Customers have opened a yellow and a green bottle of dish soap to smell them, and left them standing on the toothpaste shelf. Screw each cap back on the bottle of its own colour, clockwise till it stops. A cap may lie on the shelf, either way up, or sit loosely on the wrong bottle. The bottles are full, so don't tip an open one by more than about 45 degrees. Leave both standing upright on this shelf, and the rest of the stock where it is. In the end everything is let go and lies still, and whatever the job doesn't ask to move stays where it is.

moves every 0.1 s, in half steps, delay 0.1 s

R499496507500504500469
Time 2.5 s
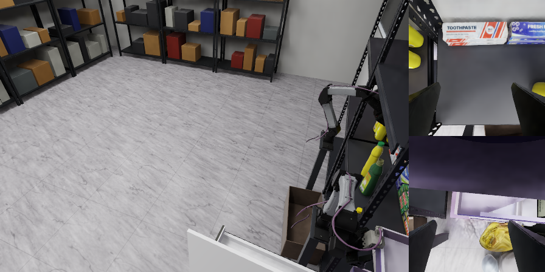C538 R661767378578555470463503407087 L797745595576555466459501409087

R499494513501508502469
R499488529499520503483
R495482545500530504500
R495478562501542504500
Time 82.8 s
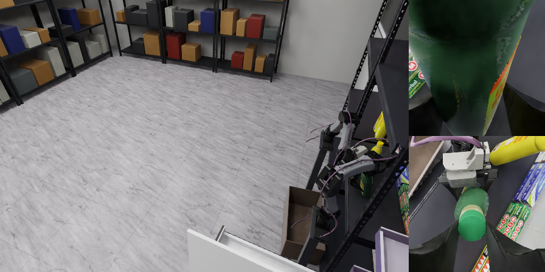C538 R717757493522565573584449520031 L739798498539509408417546469065

L490488497
L492488497
L492488497
R504510505501506504490 L492488497
R510518504503514507490 L490488497
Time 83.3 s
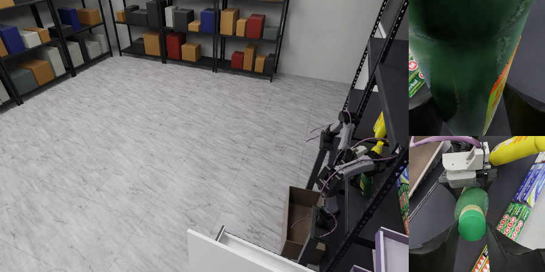C538 R717757493522565573584449520031 L739798498540509409417547469065

R510518503503514507490 L492488497
R508526503504520511490 L490490496
R510532503506524515490 L490490496
R512538502506530519490 L487490494497506499490
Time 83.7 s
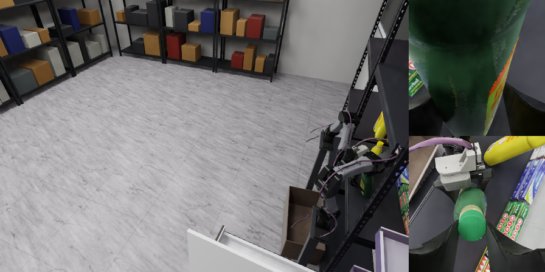C538 R719756494528560575585448510031 L740798498541509409418546467065

R510538498509536522490 L487490494499506498490
R507538497512542523490 L487490494499508498490
R505536496514548524490 L486490493499508498490
R505534496517550526490 L484490493499508498490
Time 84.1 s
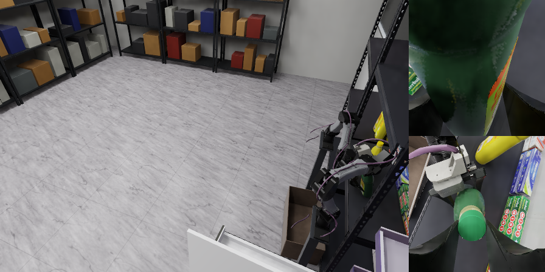C538 R719756495537555575586450493031 L740798498542508409418546466065

R506534493518552527490 L484490493499508498490
R507536491518552529490 L484490493499508498490
R507536491520552529490 L484490493499510498490
R507534491519554527490 L484490493499510498490
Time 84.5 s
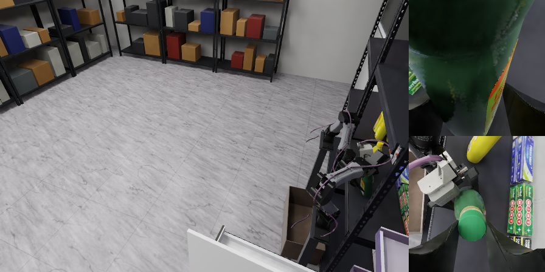C538 R720755495550548572585458469031 L740798498542509410418546466064

R507534491519554527490 L484490493499510498490
R509536490519554527490 L484490493499510498490
R508536488521554526490 L484490493499508498490
R510536487521556526490 L484490493499508498490
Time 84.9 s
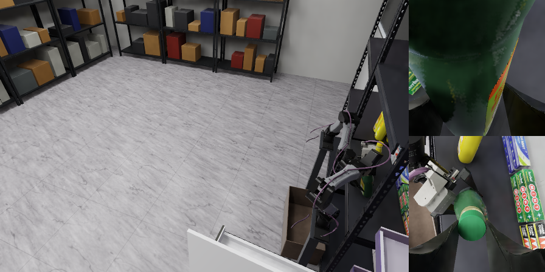C538 R720755495562544565578470446031 L740798498542509410418546466064

R510536487521556526490 L484490493499508498490
R510534487522556523490 L486490493499508498490
R510534487522556523490 L486490493499508498490
R510536487522556523490 L484490493499508498490
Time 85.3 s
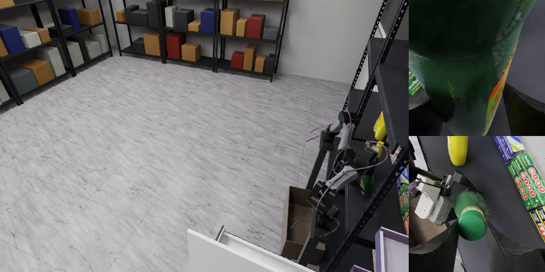C538 R720755495572541556566483427031 L740798498542509410418546466064

R512534487522558521490 L486490493499508498490
R511534485522558521490 L486490493497508499490
R513532484521558520490 L486490493497508499490
R513530484523558519490 L486490493497508499490
